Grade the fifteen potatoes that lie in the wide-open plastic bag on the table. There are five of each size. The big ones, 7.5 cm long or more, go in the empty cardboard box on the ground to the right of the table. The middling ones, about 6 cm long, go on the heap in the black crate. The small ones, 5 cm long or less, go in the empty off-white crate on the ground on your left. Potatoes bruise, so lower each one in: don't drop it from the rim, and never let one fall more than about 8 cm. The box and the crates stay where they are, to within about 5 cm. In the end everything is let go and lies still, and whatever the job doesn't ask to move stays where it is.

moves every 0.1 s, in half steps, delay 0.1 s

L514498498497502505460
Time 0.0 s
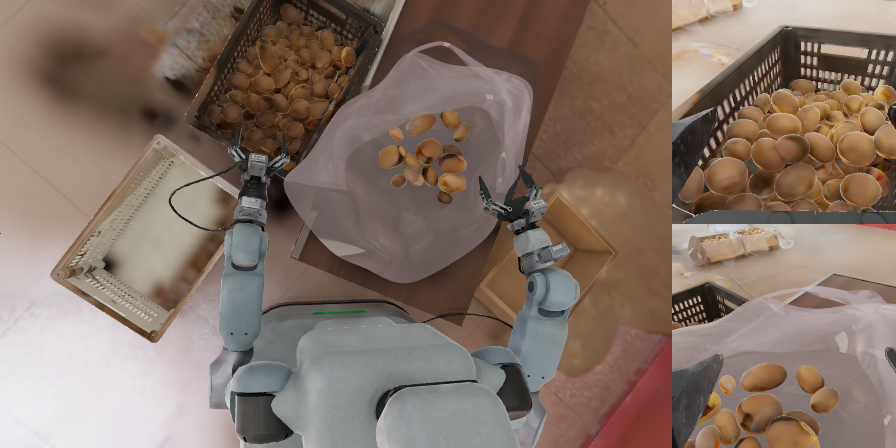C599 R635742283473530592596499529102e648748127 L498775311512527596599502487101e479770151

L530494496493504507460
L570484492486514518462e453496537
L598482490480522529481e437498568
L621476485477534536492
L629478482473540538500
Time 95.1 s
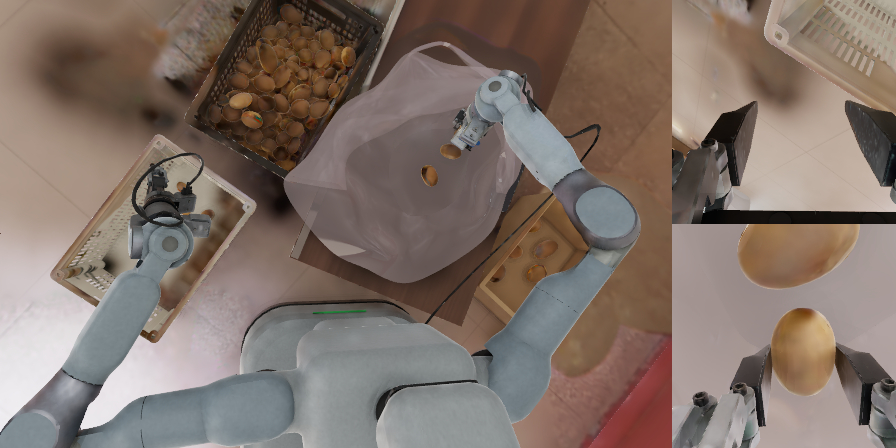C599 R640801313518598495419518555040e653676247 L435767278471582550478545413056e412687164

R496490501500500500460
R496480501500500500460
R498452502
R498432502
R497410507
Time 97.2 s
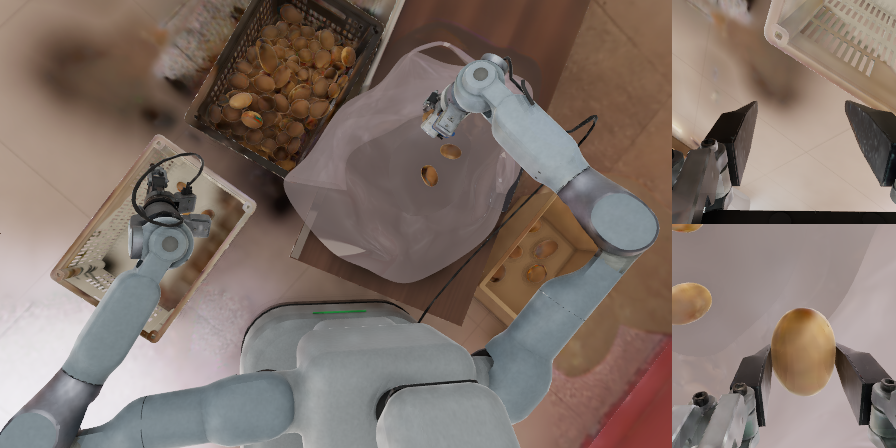C599 R600777320503600509417498556040e647666247 L435767278471582550478545413056e412687164

R363506518514498516490e477538523
R357506518515498520490
R357504518515496520490
R361502518517498520490
R363500518517498520490e465540523
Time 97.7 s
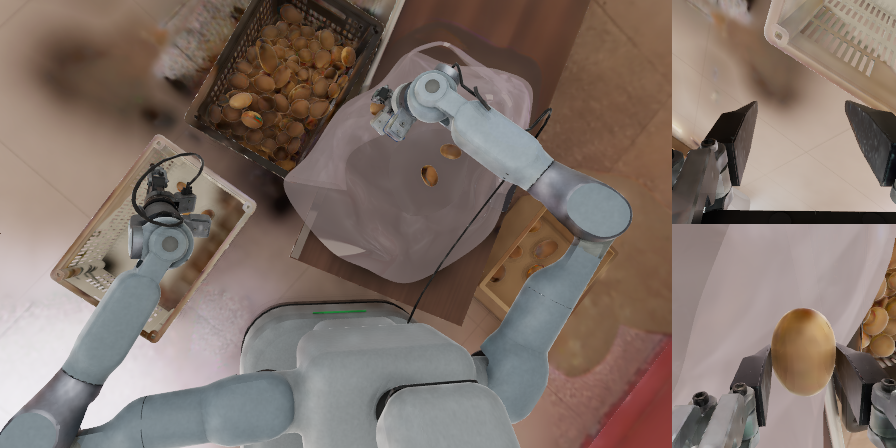C599 R565777327487596524419476554040e639673253 L435767278471582550478545413056e412687164

R365498515517496518490e463546523
R359496514517498520490
R359498514517498520490
R363504516517498520490
R367520515517498520490e442570518
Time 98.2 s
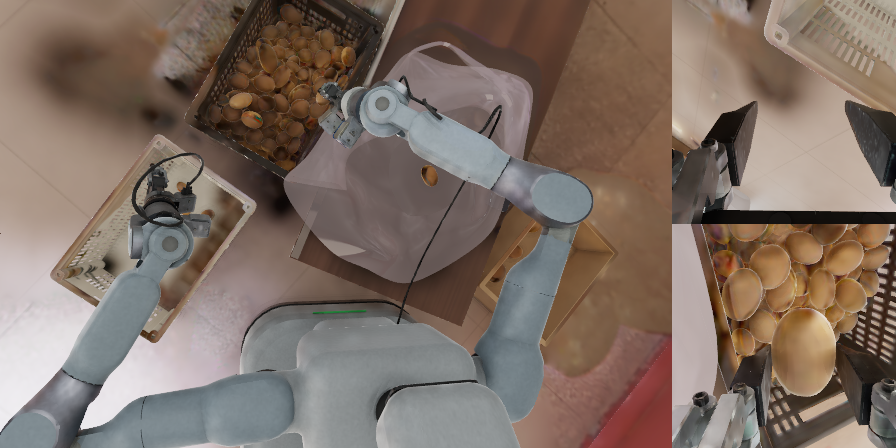C599 R530776332470587539424454546040e626683259 L435767278471582550478545413056e412687164

R368534513515498518490e437584515
R378560505513500520490
R388572506515500518490
R422588503510500513490
R440590503508500511490e454594486
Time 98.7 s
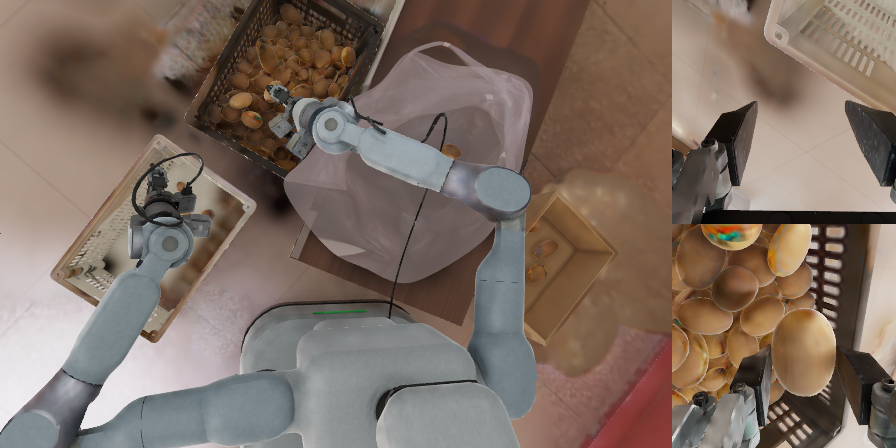C599 R499790334456575550433436537040e612701260 L435767278471582550478545413056e412687164

R466578505507502507490e471584482
R475564497503502508490
R482540501
R490530501
R494514501
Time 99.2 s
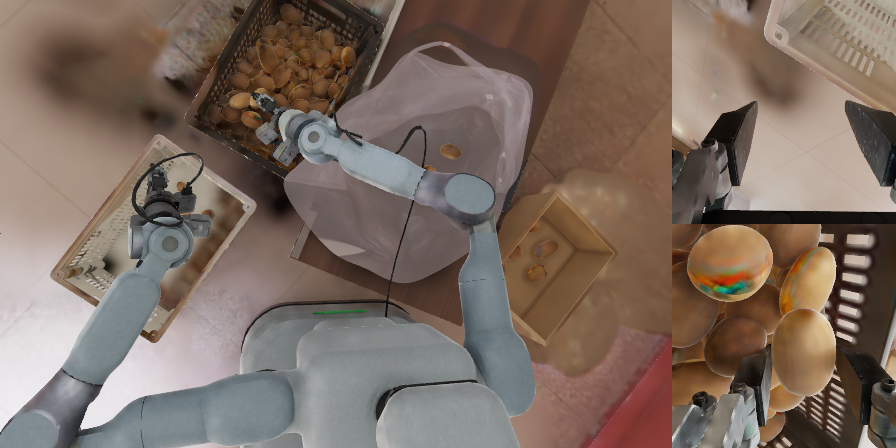C599 R494804335453571553436432535040e605715258 L435767278471582550478545413056e412687164

R498504498e503514495
Re505512495
hold
hold
hold
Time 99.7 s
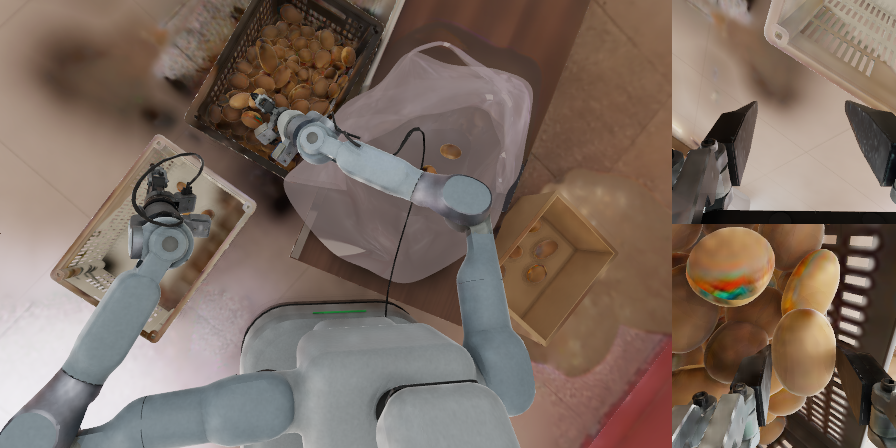C599 R493804335453571553436432535040e605717257 L435767278471582550478545413056e412687165

hold
R500500500502500502517 L510500501500500500506
R500500500502500502517 L520500501500502500506
R506490497500500498515 L539500503498504498500
R508476499500500498505 L547500503495504497500
R516456500500500498500e527488504 L570498508493506495500
R524448497499502496500e535484503 L584498510491508495500
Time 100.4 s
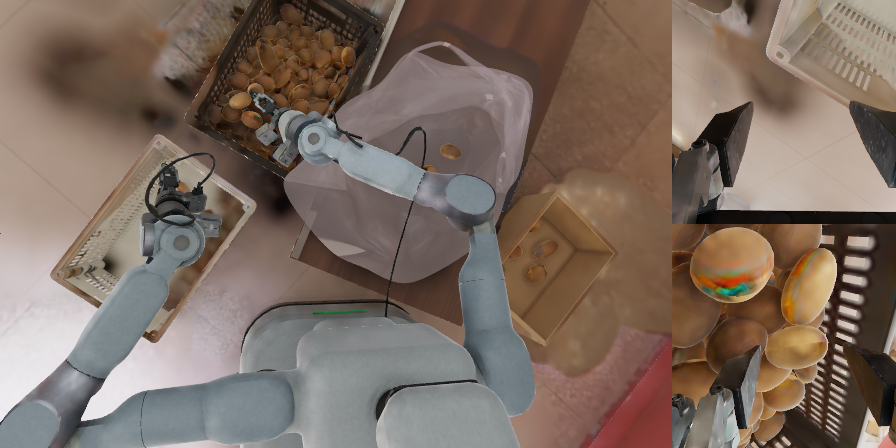C599 R496801334455572552434433535056e609714258 L444768278473584547477541412061e412689172

R543430490499502496500 L599500512491512493500
R560416481501500494500 L601502512491512493500
R588414477501502490500 L598504510491512493500
R596420464498502488500 L600508510491512491500
R607434460498502488500e596458482 L598508508489512492500
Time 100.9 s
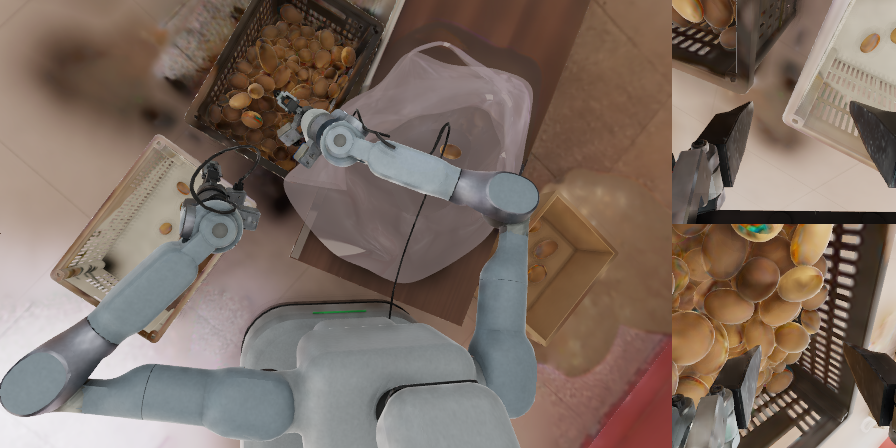C599 R516783329463577552430440539056e626704257 L470770279483590541471535411061e414693191

R613446460498502486500e597466474 L596510508489512492500
R619460459498502486500 L594510511491512491500e527526575
R618460461500502486500 L594510509488512490500e531524574
R626472460498504484500 L596514506488512490500
R623478458498502484500 L594514509488514490500
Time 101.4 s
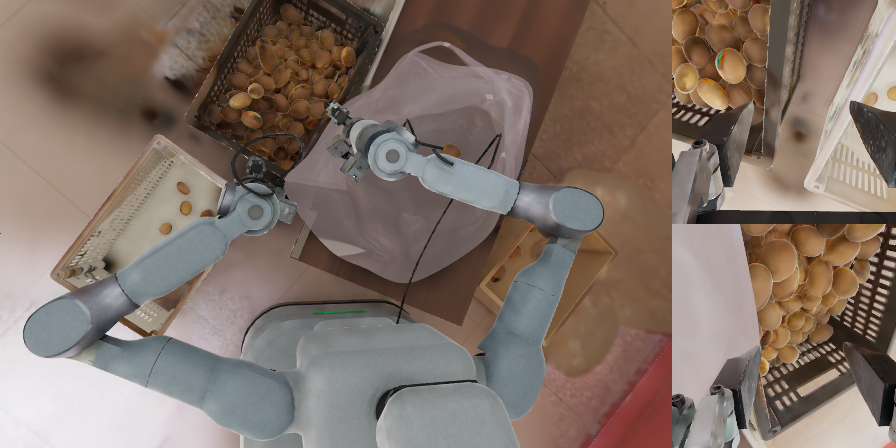C599 R548774320476583551424452543056e650694249 L495773281495595532463528411061e421698210

R625482458498502484500e583486444 L596514506488514490500
R627484458498504484500e580492438 L594514507488512490500
R623488456498504484500 L596512505488514488500
R623488458498502484500 L596510505490514487500e543498559
R625488458498504484500 L596510506490514487500e545494558
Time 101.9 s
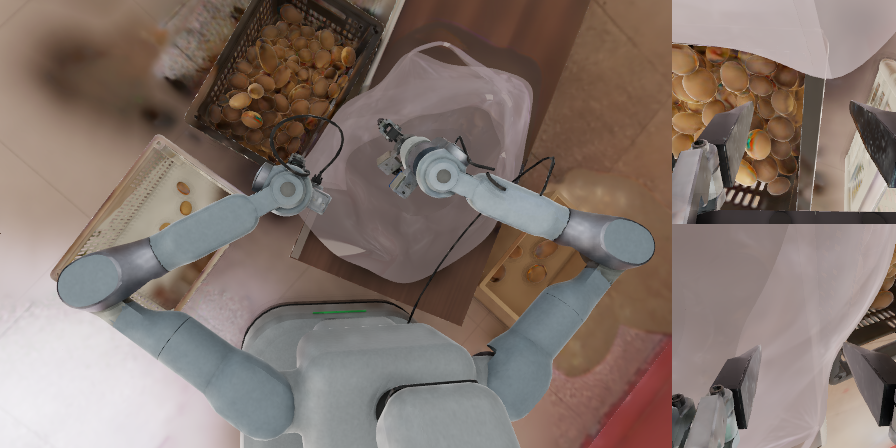C599 R582771309491587549419465547056e669689233 L521776281510597521454523414061e432702226

R630488459499506482500 L592508507490514489500
R625488458497504482500e557502417 L592506509490514487500
R625488458497504482500e554508411 L596504506492514487500
R625488458498504484500 L596504506492512487500e553502547
R625488456498504484500 L600504504490514485500e555500545
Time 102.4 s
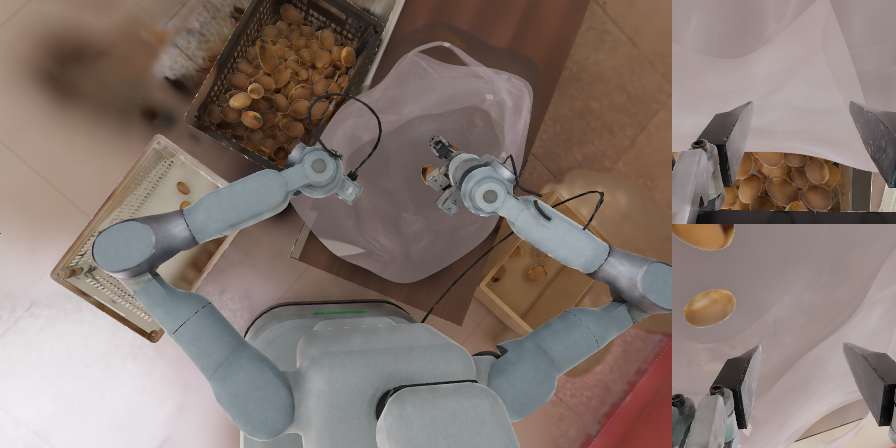C599 R617768298508588546416481551056e684688211 L546777281524597510446522419061e445704239

R628486460498504484500 L592506511492514487500
R625488458498504486500 L594506511494512487500
R627488458500506486500 L596506506494510487500
R627490456498506484500 L598504504492512487500
R627492456498504484500 L598506506492512485500
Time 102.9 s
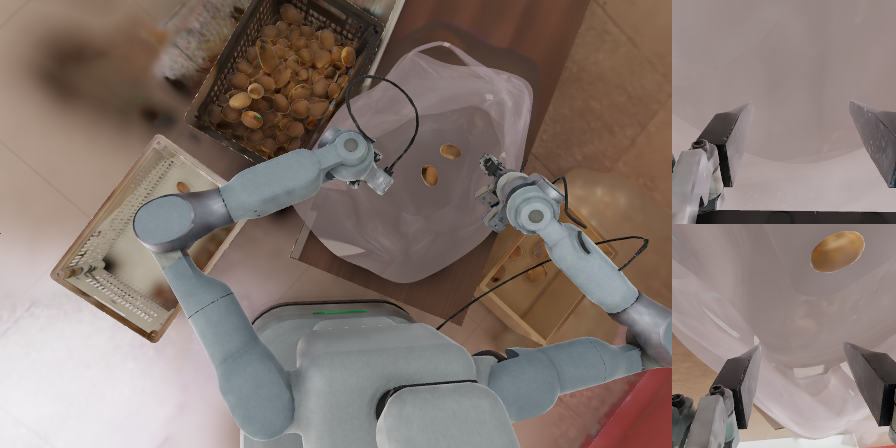C599 R651765287523587544416495554056e691688185 L571778282535593500438523425061e460707249

R628492460500504486500 L598508508494510485500e564512527
R627496458498506488500 L596512506494508487500e568512525
R629498457498506488500 L594514509497510490500
R629502457500506488500 L588516508497508490500
R629508457499506490500e487476425 L584516506495506491500
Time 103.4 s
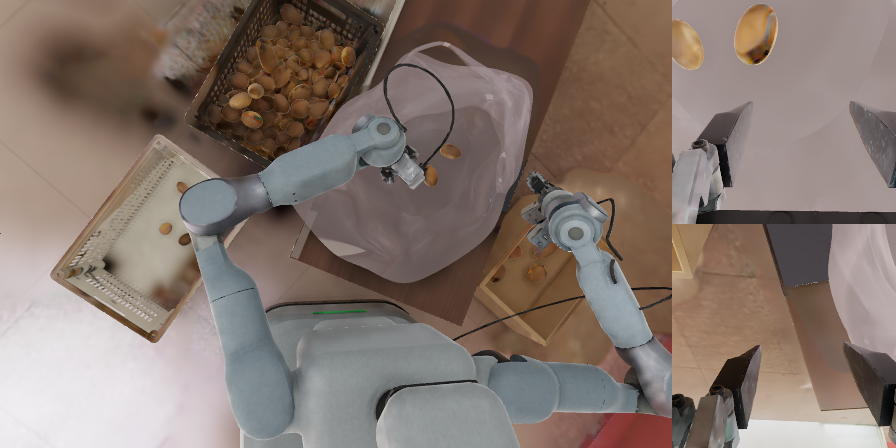C599 R684763276535583542418506557056e691689163 L596780283546589492434528431061e477711254

R611516460497504492500e488466445 L565514505495504493500
R602516463499504490500 L551510507497502494500
R569516474499502494500 L535508507499502496500
R548516479 L529506502499502496500
R521510491 L514504502
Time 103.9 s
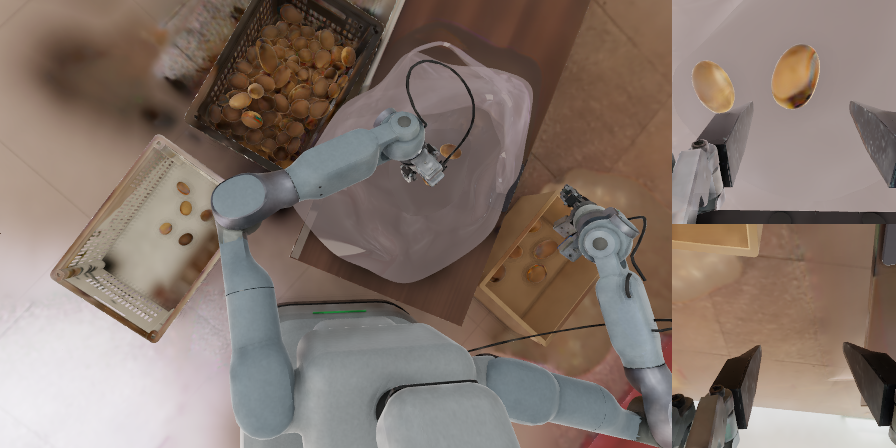C599 R706767269540582541419511558056e689686151 L608782283550586489433530432061e487714256

R509504495 L506502501
hold
hold
hold
hold
hold
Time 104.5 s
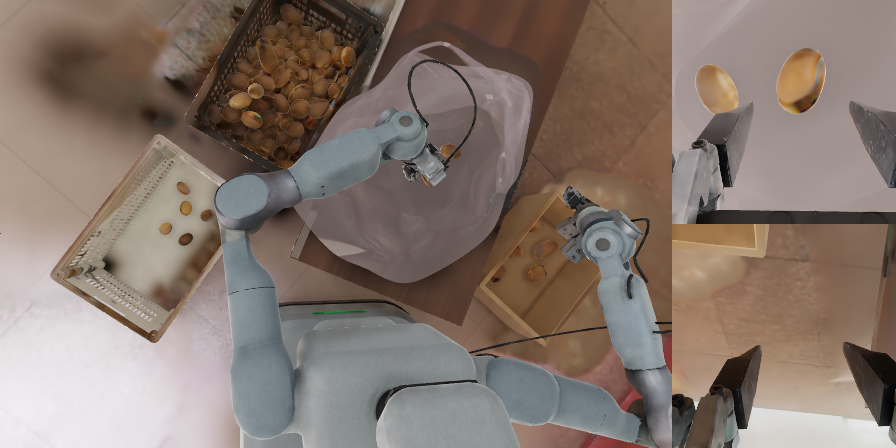C599 R707767268541582541419511558056e689685150 L608782284550586488433530432061e489715256

hold
L504512499
L508524497
L517550492
L523570491
L523568489
L521556491
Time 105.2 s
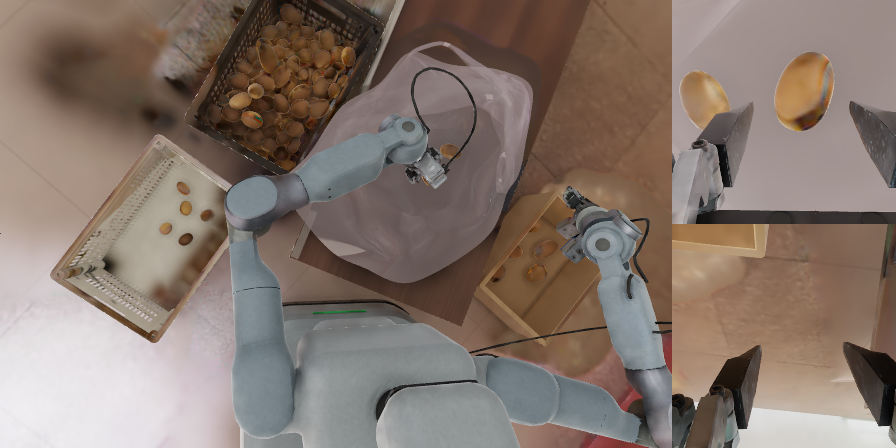C599 R707767268541582541419511558056e689685150 L614794282550586489433530432061e493719255

L516536496
L507526495
L500514500500498500469
L500508498500500500469
L498504498500500502460
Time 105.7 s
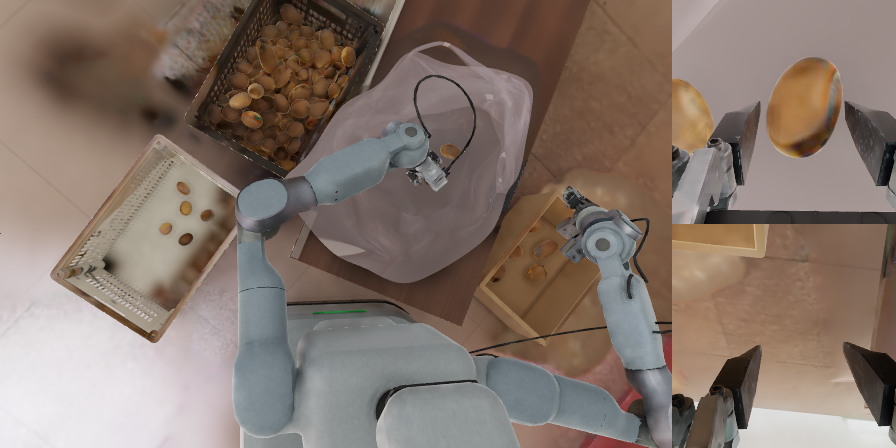C599 R707767268541582541419511558056e689685150 L616799282551585489433531432044e497722254

L496502501500500502460
L496490501500500502460
L496480501500500502460
L496448501
L494424503
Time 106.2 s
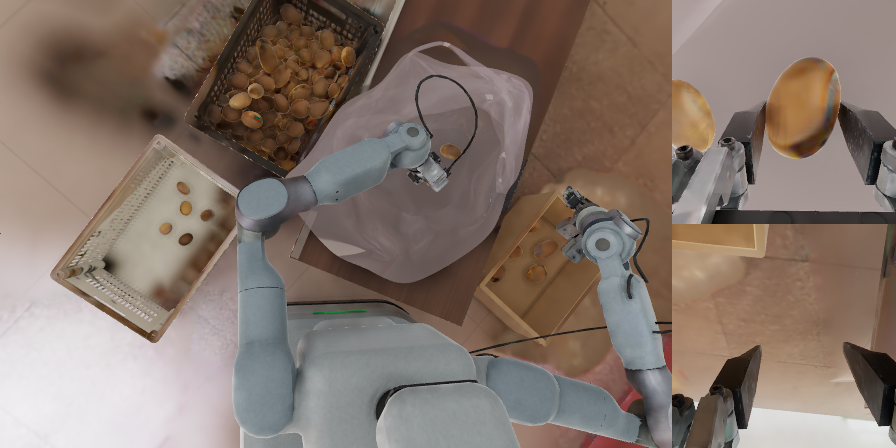C599 R707767268541582541419511558056e689685150 L616795281549586488433529432044e496720255

L495426509
L493444507
L492472503
L498488502
hold
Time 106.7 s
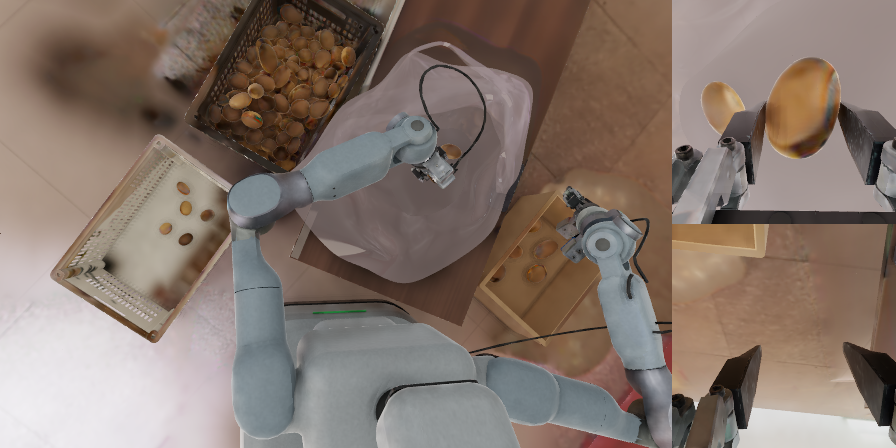C599 R707767268541582541419511558056e689685150 L615784282550586489433530432044e493715256

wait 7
L489492508
L478484515498496500490
L449468538498490502490
L428456551501486504490
L407452570501480506490
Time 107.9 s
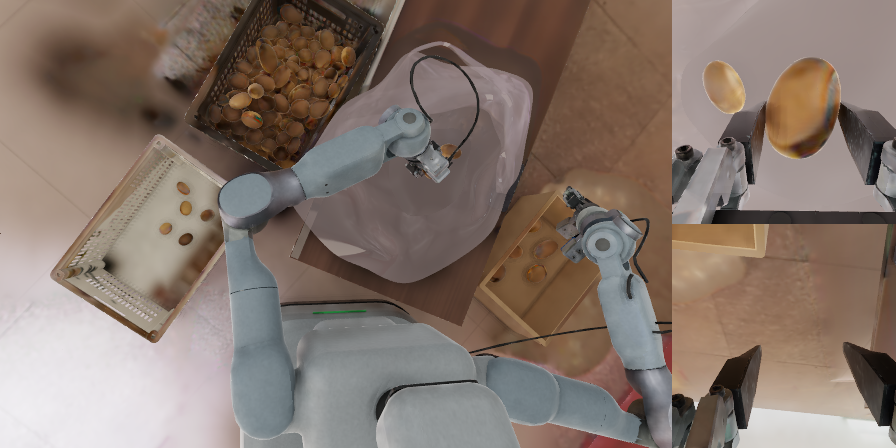C599 R707767268541582541419511558056e689685150 L605778289549587491437528427044e487712256

L397454573499478508490
L390466580499474508490
L390474580499472506490
L386486581499470506490
L385492583499470506490
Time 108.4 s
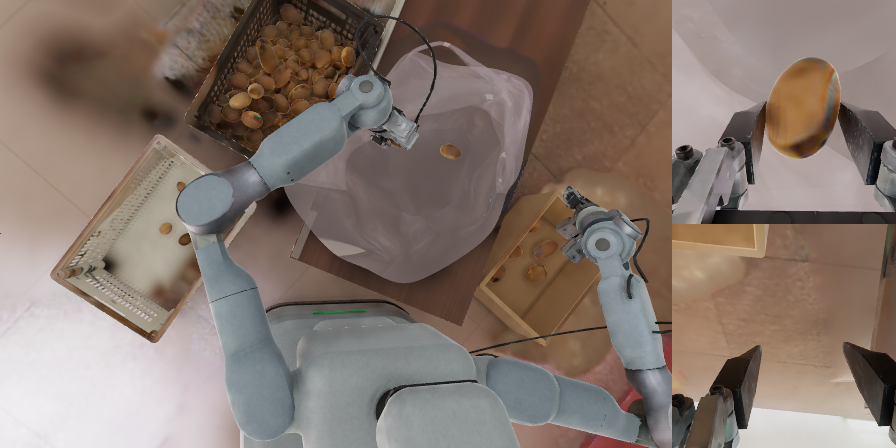C599 R707767268541582541419511558056e689685150 L577771308544590501454523414044e472705254

L385504583501468506490e454478486
L385510583501466506490e460480486
L380522582501466508490
L384526581501466506490
L384538581501468504490
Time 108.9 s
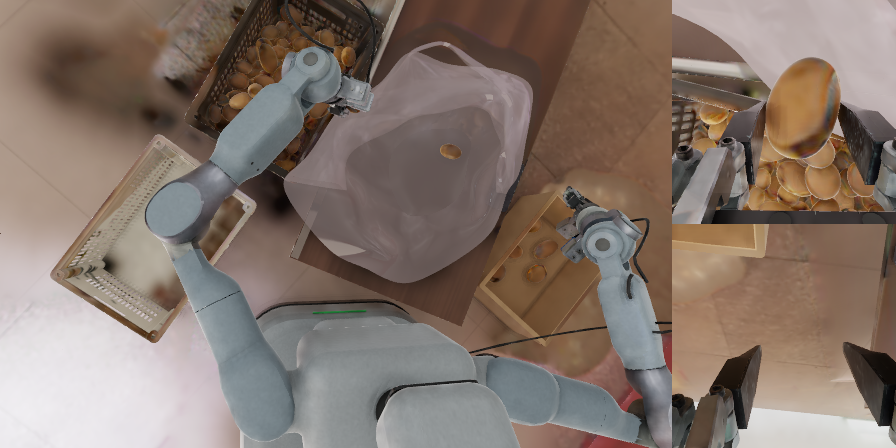C599 R707767268541582541419511558056e689685150 L549772329538592513480522405044e462703251

L384548579501466504490
L385562575500466502490
L389568570500468502490
L398584563500470502490
L408594560502472500490
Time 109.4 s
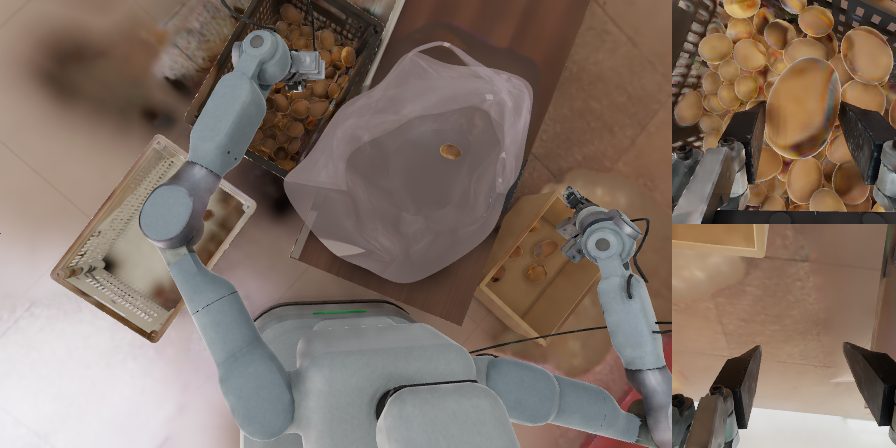C599 R707767268541582541419511558056e689685150 L521787348531592524507523403044e461707249

L430600544502476500490
L440598533500480500490
L462580520500486500490
L470566514500488500490
L479546509500492500490
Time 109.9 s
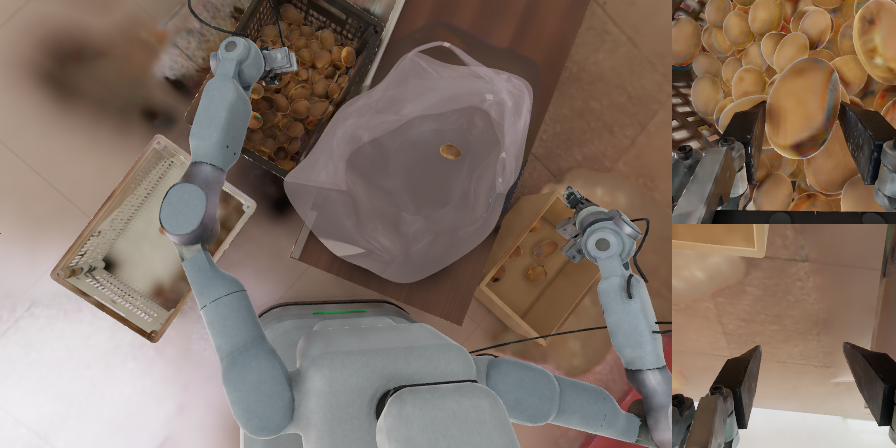C599 R707767268541582541419511558056e689685150 L509807357527591530521525405044e466715249

L486534504
L494518503
L498510500
L498510500
L496510501
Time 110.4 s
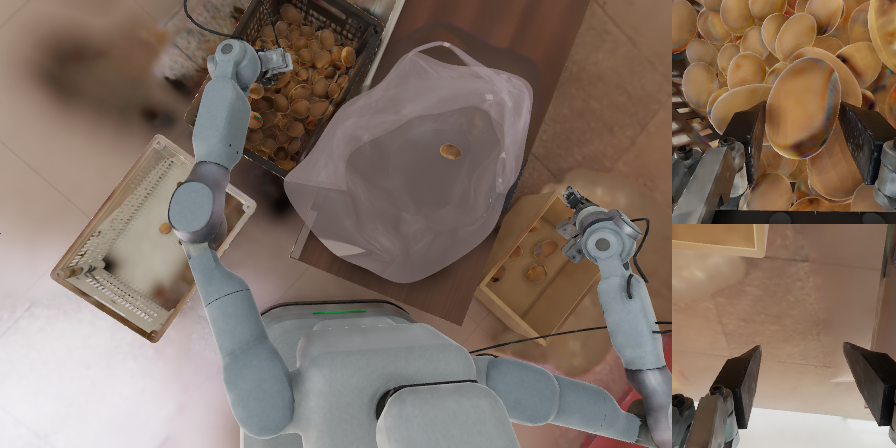C599 R707767268541582541419511558056e689685150 L507810358527591530523524406044e469717250

L496510501
L496510499
L496508499
L496508499
L496510499
L496510499
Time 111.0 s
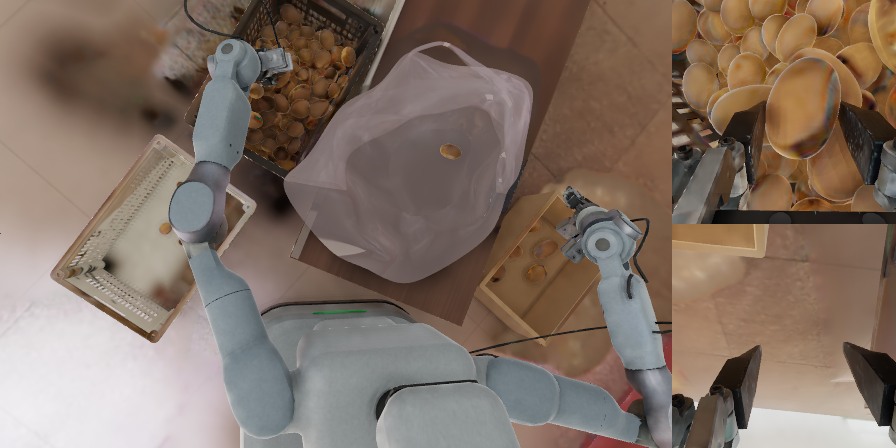C599 R707767268541582541419511558056e689685150 L508810358527591530523524406044e469717250

L496508499500500500519
L496508499500500500519
L500498498500500500516
L505486495500500500505
L515458492499504496500
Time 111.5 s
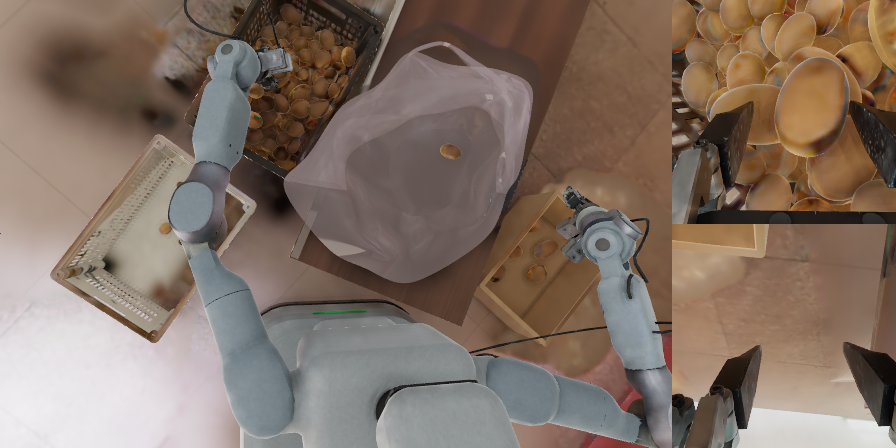C599 R707767268541582541419511558056e689685150 L508810357527591530523524406061e467716250

L523436491499508494500
L542410486501510492500
L559396475499512490500
L584392464500518486494
L599396458502518484494
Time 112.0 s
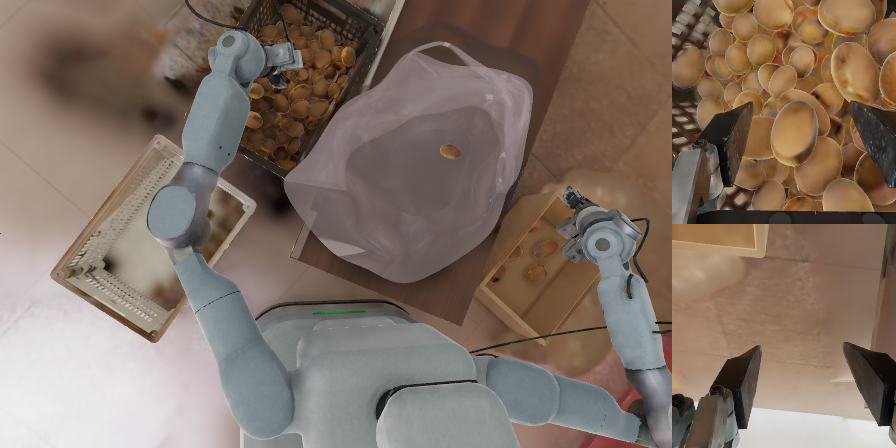C599 R707767268541582541419511558056e689685150 L520788351537589526516521404060e461711248

L611420446500520484500
L623436440500520484500
L630464435501520482500e507528495
L634482432501520482500e516542496
L635504426499520480500
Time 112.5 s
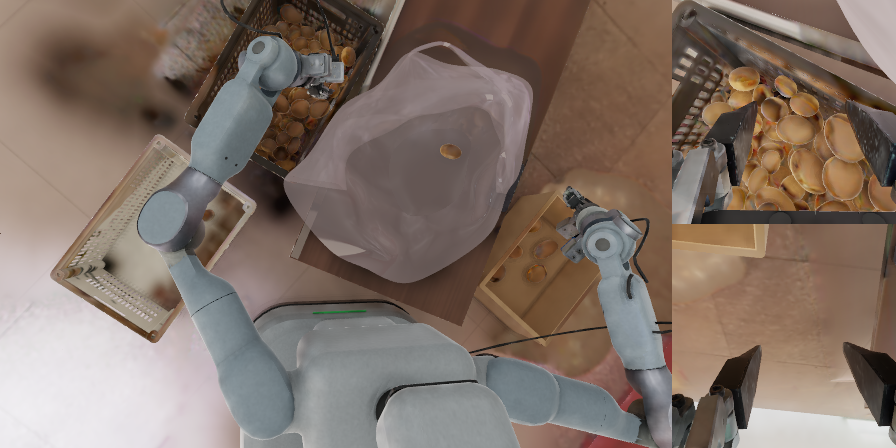C599 R707767268541582541419511558056e689685150 L550775337554582519504520402056e460712247

L635506428501520480500
L631514427503520479500
L633516424503520479500
L631520425501518480500
L631520427503516479500
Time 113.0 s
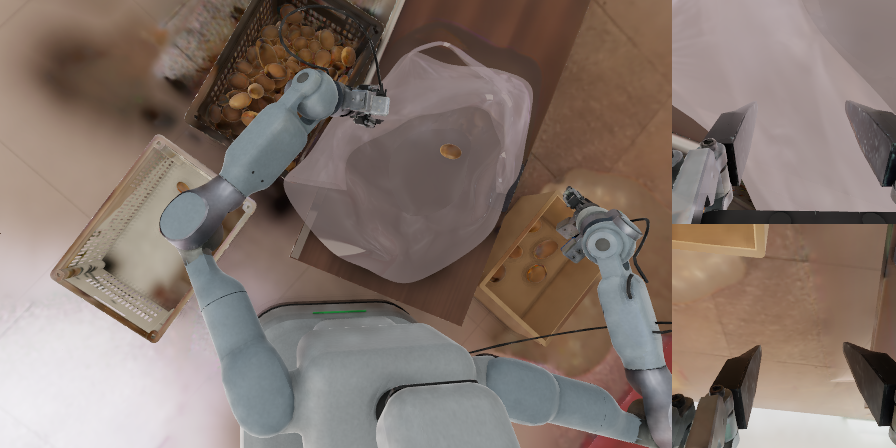C599 R707767268541582541419511558056e689685150 L584777319571570510491523403056e468724246

L629524427503514481500
L627528425503514481500
L613532431502512486500e559554486
L598538437501510490500e557548486
L567526462501506490500
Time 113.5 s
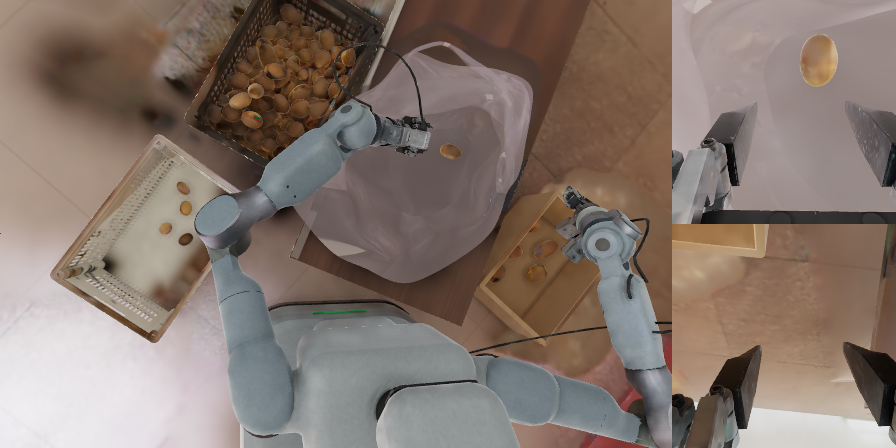C599 R707767268541582541419511558056e689685150 L615783302581558504484529405056e480735245

L539520476
L515516492
L507508493
L500506500
L498506500
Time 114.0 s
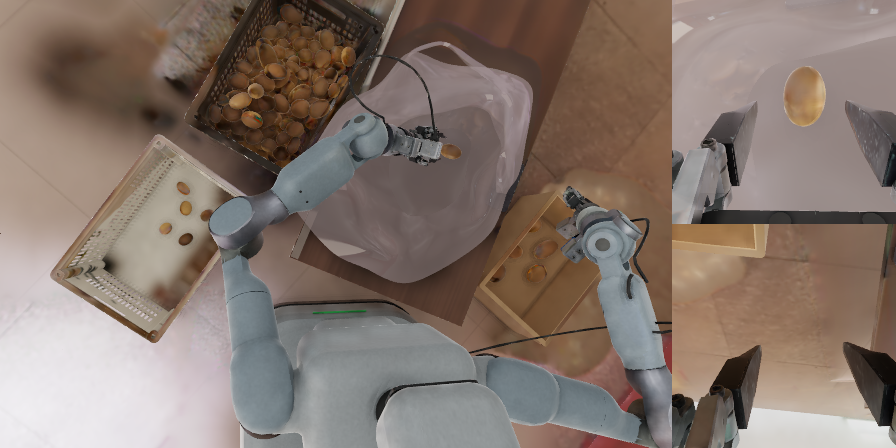C599 R707767268541582541419511558056e689685150 L620784300583556503484529406056e485738244

L498506500
L500506498
L500506498
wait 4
L506510499
L512522500
